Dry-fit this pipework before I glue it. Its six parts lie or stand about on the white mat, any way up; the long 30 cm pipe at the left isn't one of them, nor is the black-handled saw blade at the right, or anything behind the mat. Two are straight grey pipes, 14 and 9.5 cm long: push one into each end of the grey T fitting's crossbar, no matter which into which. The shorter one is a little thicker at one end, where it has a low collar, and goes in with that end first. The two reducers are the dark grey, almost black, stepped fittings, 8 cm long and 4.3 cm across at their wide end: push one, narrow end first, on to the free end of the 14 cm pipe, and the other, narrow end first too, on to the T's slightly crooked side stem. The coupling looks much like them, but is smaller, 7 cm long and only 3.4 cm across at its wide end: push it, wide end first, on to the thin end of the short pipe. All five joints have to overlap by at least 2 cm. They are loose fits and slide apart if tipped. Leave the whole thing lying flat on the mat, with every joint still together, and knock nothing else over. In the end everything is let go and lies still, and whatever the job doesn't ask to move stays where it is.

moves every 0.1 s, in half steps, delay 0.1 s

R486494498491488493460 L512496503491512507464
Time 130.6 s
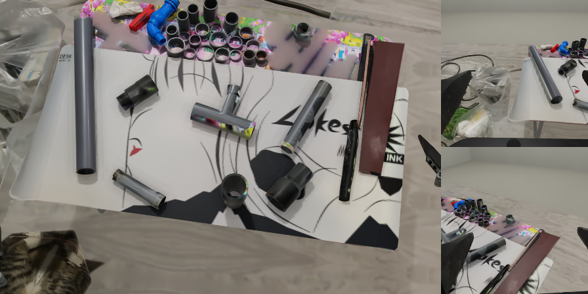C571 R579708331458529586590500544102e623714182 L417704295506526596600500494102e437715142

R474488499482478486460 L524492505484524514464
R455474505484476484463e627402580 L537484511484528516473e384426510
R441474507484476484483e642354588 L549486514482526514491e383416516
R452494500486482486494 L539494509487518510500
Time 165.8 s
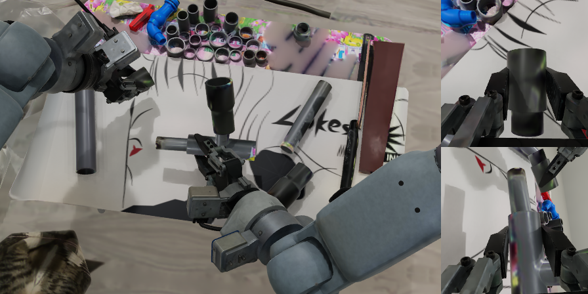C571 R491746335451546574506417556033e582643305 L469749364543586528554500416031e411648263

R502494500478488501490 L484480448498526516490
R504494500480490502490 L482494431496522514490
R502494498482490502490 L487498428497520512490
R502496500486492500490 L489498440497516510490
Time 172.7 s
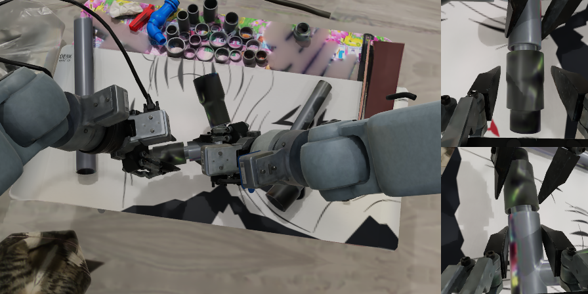C571 R490748331439575527488458590033e594624298 L482744330555583510516501401050e403639252

R471534509478502497490 L474438497516500488505
R479524504486500500490 L486460498511500491500
R489512505486502500490 L500484484515504490500
R492510499480504498490 L510494467520510484500
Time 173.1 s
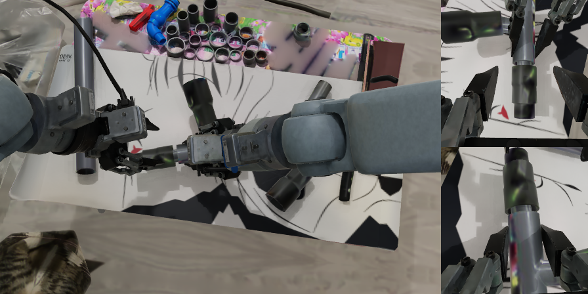C571 R486753332440578519488468594033e590628300 L479736330560579517516509402054e397637245

R494512503482506498490 L505506456514510486500
R498514504488506499490 L507514463507508493500
R502516498492504499490 L503512472502508496500
R500512496492502501490 L503510478502506496500
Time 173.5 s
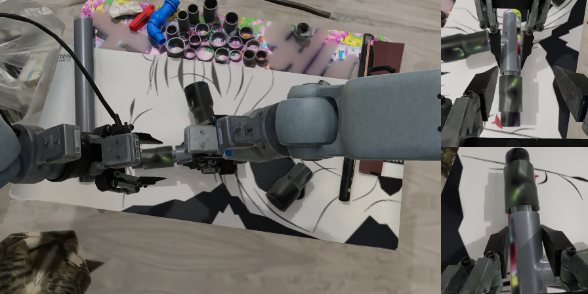C571 R486755332442580513492478597033e589630301 L480736324567572519510517402054e392640238

R500510498492502501490 L500510482502504496500
R500506500 L500508486
R498508500 L501504494
R498514498
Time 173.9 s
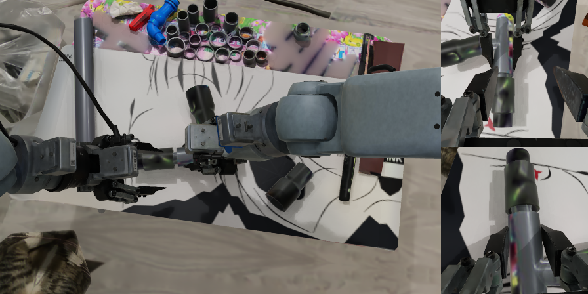C571 R486757332442580510493482598033e589631302 L480738321568570519508518402054e391641236

R498512498
R500510498
R500508500
R500508500
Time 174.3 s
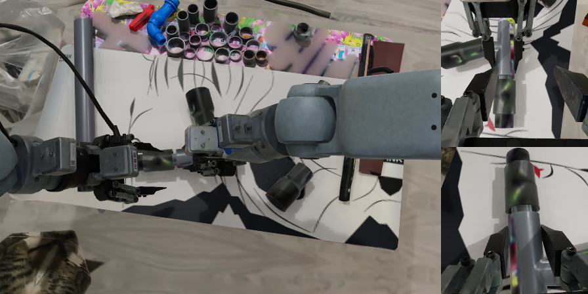C571 R485758332441580510493482598033e588632302 L480738321568570519508518402054e391641236

R500504498
hold
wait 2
R500502498500500500520
R500502498500500500520
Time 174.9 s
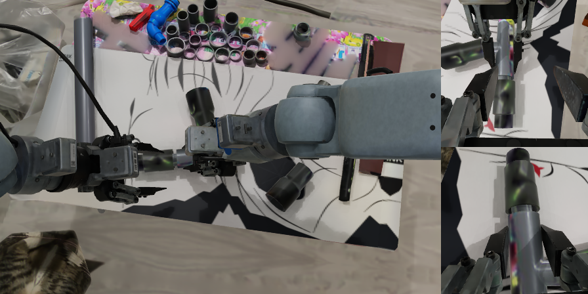C571 R485759332441580510493482598033e588633302 L480738321569570519508518402054e391641236

R500502498500500500518
R500502498500500498506
hold
hold
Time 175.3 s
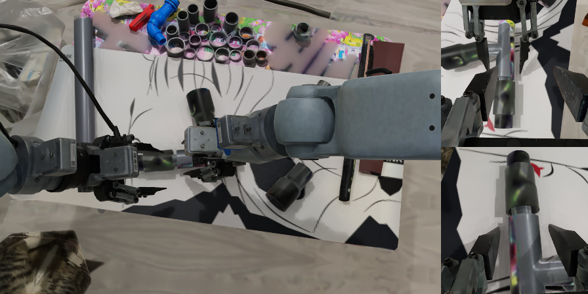C571 R485759332442580511493482598051e588633302 L480738321569570519508518402054e391641236

hold
R518478502499488494500
R536456502499478488500
R547440524503476488500
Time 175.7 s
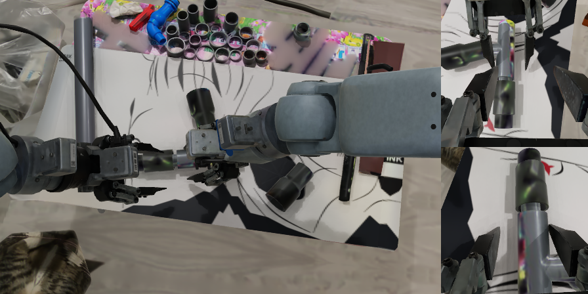C571 R488757330444582505486484598052e588630301 L480738321569570519508518402054e391641236

R553444529503476488500
R551452528503480490500
R548454532503480490500
R554458535501478488500
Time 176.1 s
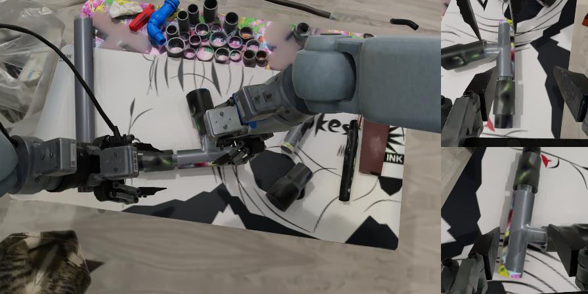C571 R497747333450587497468485594052e590621298 L480738321569570519508518402054e391641236

R557458541503478488500
R535472530503488494500e509492493
R537478529503488494500e508498497 L502498500498500504500
R549476528501482492500 L502496500495500507500
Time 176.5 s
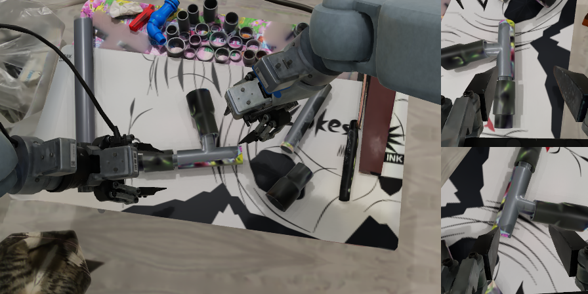C571 R507741338457590491455487588052e591618296 L480738321568571518508517402054e391641237

R559470542501480490500 L504492500493500509500
R538478533503488494500 L502494502495498505500
R540488533503488492500 L511486505493498509500
R555490529501480490500 L521478509488496517500
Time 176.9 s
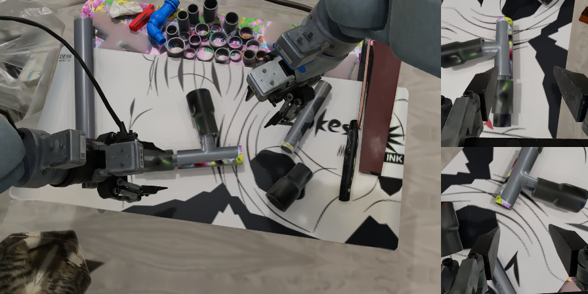C571 R517736343464592485442490581052e591618296 L480738320563576515509512401054e394637240

R562490540503478490500 L531466514490498519500
R564500538501476490500 L541476525492500519500
R566510536501474488500 L552490535493500521500
R555512531503480488500 L548496532496498518500
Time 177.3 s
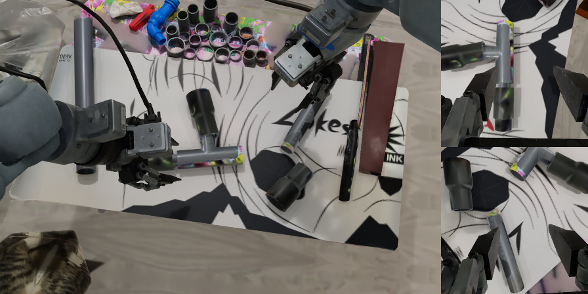C571 R530736350474595480427494568052e589620297 L489734324552585509508506401054e402632249

R543522523503482490500 L541512531498498514500
R537528515501480492500e498532514 L535530530499500512500
R533532510501482492500e502536514 L533534524499500510500
R519522508500486496500 L524526521499498508500
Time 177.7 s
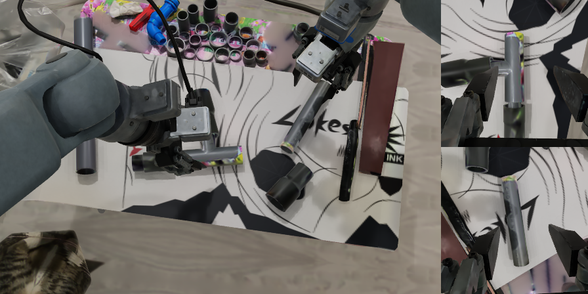C571 R538740353482596479419498559052e588624299 L496738329545589509508506400054e411630258

R509516505500492498500 L516522514
R504514502500496498500 L513522512502500502500
R500514500500496498500 L507520507
R500510500 L507516505
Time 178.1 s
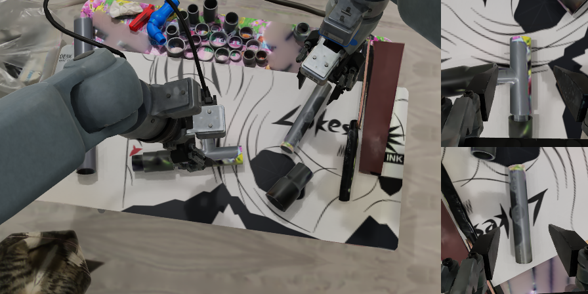C571 R540744354485597478416499554052e588628301 L499743331542590509508507401054e416633263

R502510500500498498500e512516503 L505514505500498502500
R504508500500496498500e514518502 L505514505
R498508500 L505512505
R498508500 L505512505500500502500
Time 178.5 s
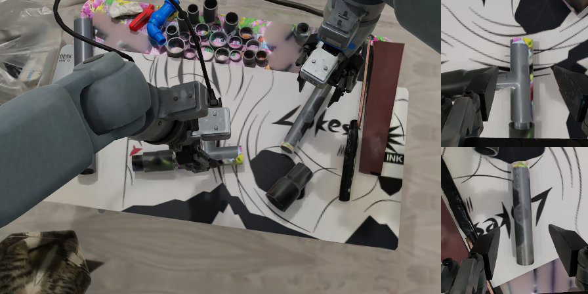C571 R540745354487597478415500552052e588630301 L500746332542590510508507401054e417634264

R500506500 L503508504
L502504502
L498500504
hold
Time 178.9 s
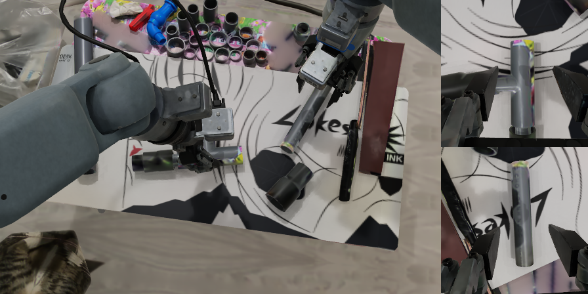C571 R540746354487597478415500552052e588631302 L501747332541591509508507401054e418635266

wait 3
R498522498 L508524501
R495544493 L518546504
R494556485 L524558501
R496554485 L522554503
R497542488e505532507 L518544504
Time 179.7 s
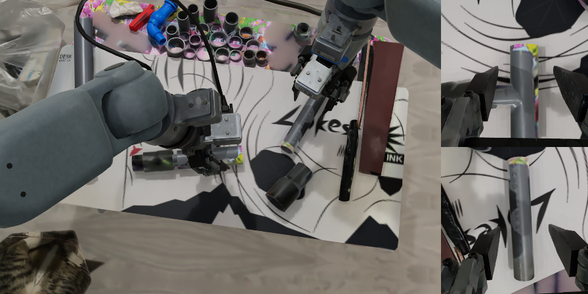C571 R539755352486597479415499552052e588635303 L505756333541591509508507401054e421640269

R497534490e507530505 L514536504
R493520491 L510524503
R495514493 L506516503
R498506498500500498460 L502506502500500500460
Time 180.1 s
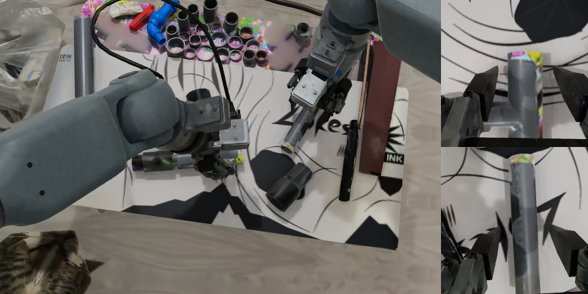C571 R538760351487597478415500552052e588638303 L507761334541591509508507401054e424644271

R500502498500500498460 L500502502500500500460
R500500500500498500460 L500500500500500500460
R500500500500500500476 L500500500500500500468
R500500500500500500476 L500500500500500500468
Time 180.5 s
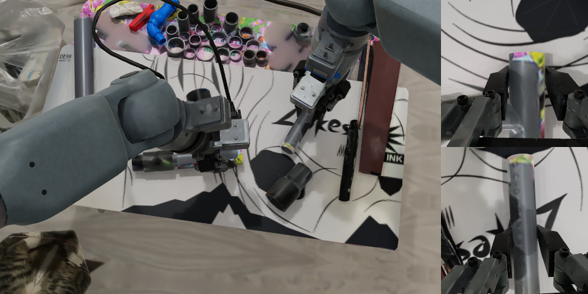C571 R538761351487597478415500552025e588639303 L507762334541591509508507401033e424644271

R500500500500500500476 L500500500500500500468
R500486500 L500494500
R500472500 L500488500
R500464502 L500484500
R500466502e519494494 L500484500
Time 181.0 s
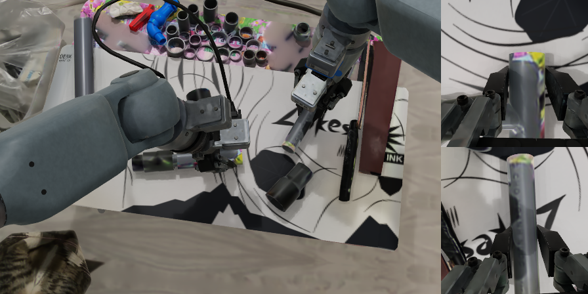C571 R539758351487597478415501552025e589637303 L507761334541591509508506401033e424644271

R498472502e519498496 L502484502e491502495
R496478502 L502486502e491504495
R496482500 L504488502
R500480500 L502492498
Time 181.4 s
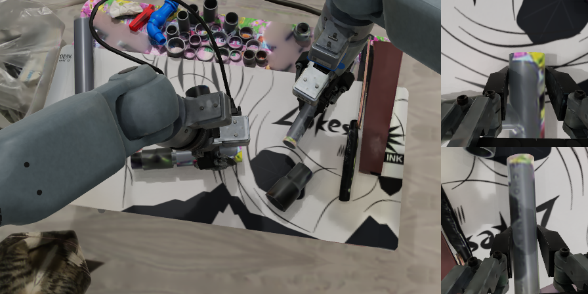C571 R538753351487597478415501552025e591636302 L507759334541591509508506401033e423643271

R500480500 L502490500
R500482500 L502488502
R498486502 L502488502
R498492502 L502492502
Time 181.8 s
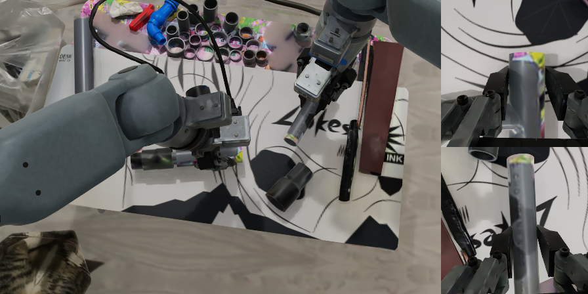C571 R539750351487597478415501552025e592634302 L507758334540591509508506401033e423643270

R498496500 L502494502
L502496502
L502496502
L502496502
L502496502
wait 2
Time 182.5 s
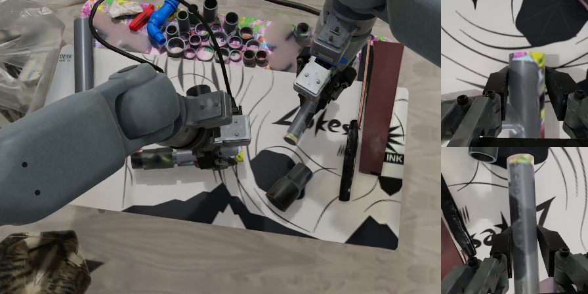C571 R538749351487597478415500552025e592633301 L508757334541591509508507401033e422643270

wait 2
R495488505511502505490 L498488502498488500490
R491478511523504511490 L497478506498476500490
R484478514527502513490 L499478510498472500490
R476488513525502513490 L503484508498472500490
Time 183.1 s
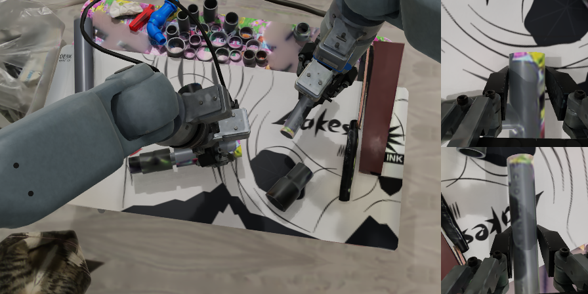C571 R537747354482598490416490554025e598630299 L507754335539591513520505402033e421642269

R472498517525500513490 L501490512498472500490e502482498
R471500521527498513490 L499494512498474498490e508478501
R469502520524498515490 L490500515500474502490
R469504520524498517490 L490504513498472502490
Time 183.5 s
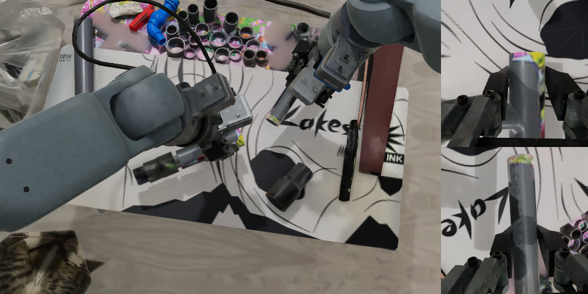C571 R531745359472595509418471550025e604627295 L506752338537591520540504408033e421640269

R470502518524498517490 L497504510498472500490e508486503
R469502510522496517490 L497504508500472500490e514476504
R466504502522494519490 L491504507502474502490
R466504496522494519490 L492504503500474502490
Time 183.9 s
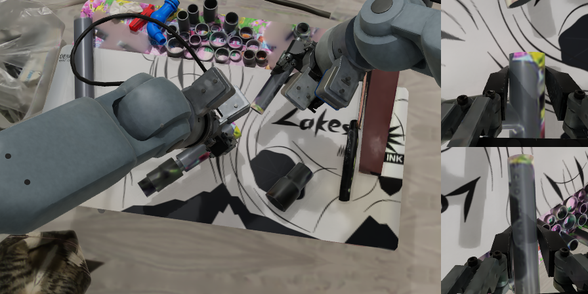C571 R524745364460588525423452541025e610629293 L505752341532591527559503419033e422638269

R481508490511496511490 L498502498500484500490e516476504
R484508484507496509490 L502502496500488500490e526464505
R483504488511496509490 L492502499502488504490
R484508484509498509490 L492502499500488502490
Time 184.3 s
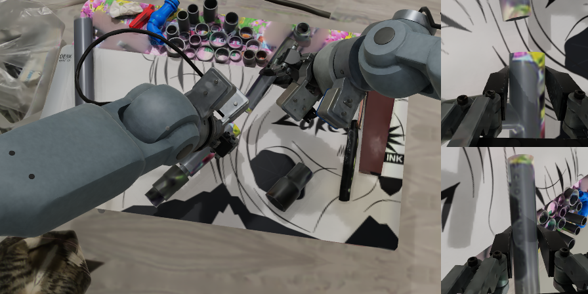C571 R520744364451580533426441534025e614632292 L504752342528591531569503428033e424634269

R486510484507498509490 L498502498500488500490e518478504
R493508489503498504490 L500500500500492500490e524472505
R495508487503498504490 L496502498502492504490
R493506489505498505490 L494502499502486502490
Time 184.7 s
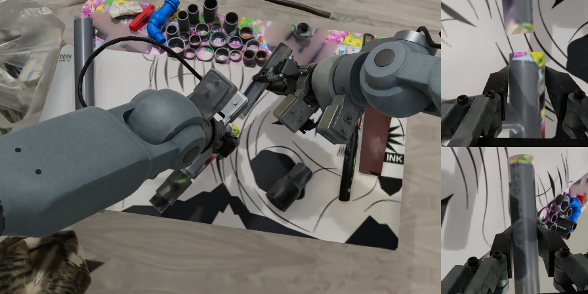C571 R517744362446575537430435529025e616634291 L503752342524591533576504435033e427631270

R492512483503498504490 L500502496502486502490
R495510487 L504500497500492500490e514488504
R501508494 L506502497e514488504
R502504498
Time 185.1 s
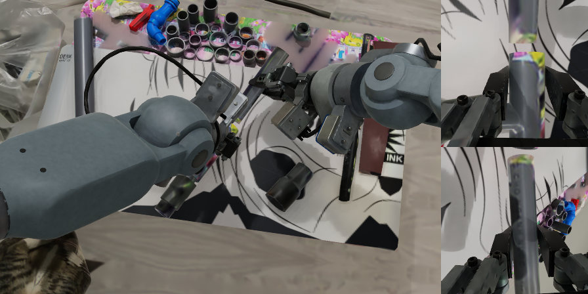C571 R516745360444573538431433527025e617635291 L504752341522591535580504440033e428630270

R502504498 L496502500
R502504498
R502504498
R500504498
hold
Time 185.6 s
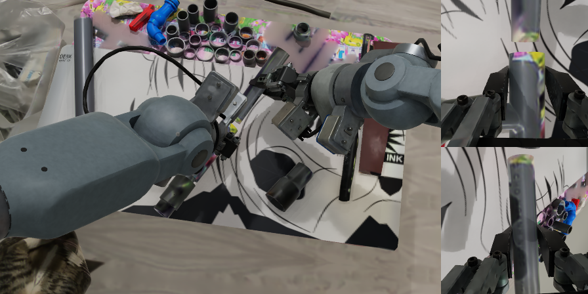C571 R516746360444574538431433527025e617635291 L503752341522591535580504440033e429629270

hold
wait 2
R497500494
R492500487
R490498483500498500490
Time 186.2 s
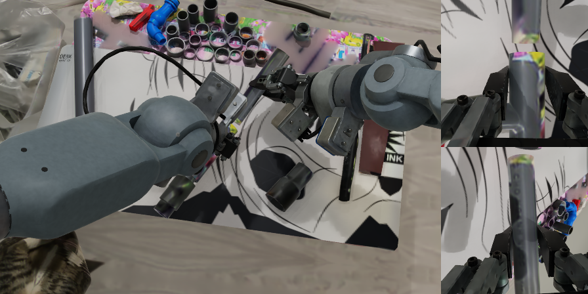C571 R515746359444574538431433527025e617635291 L503752341522591535580504440033e429629270

R490498485
R491496489
R493490493
R493486495
